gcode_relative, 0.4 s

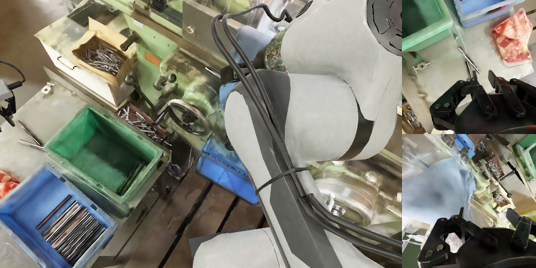R 350 -360 401, 48 2 -88, -1 100 2, 87. L 464 243 141, -20 -5 -98, -36 93 2, 30. Camera 45 -143 848, 39 -18 -90, -21 -97 11

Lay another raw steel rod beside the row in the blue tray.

T1 G91 G1 X0.0 Y0.0 Z0.0 A0.0 B0.0 C0.0 S87.6
T2 G91 G1 X21.5 Y7.0 Z-18.2 A0.2 B-0.1 C6.6 S30.4
